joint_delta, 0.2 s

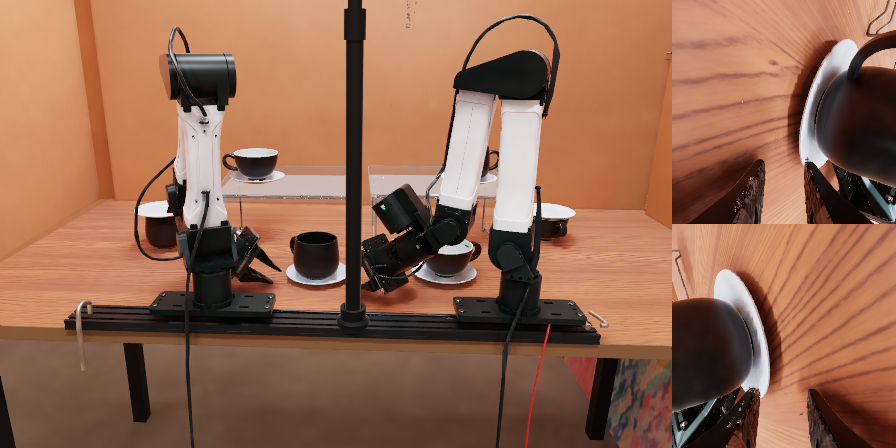R joints 70 91 8 45 15 102, 145 14 28, 51 62 -60, -38 -47 -80, 26. L joints 25 80 12 -24 52 1, 163 180 27, 33 -72 -61, 26 -55 79, 27. Camera -806 8 443, 95 5 -31, 5 -100 0

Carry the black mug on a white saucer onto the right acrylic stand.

R501500498500506498499 L501496500497516495499
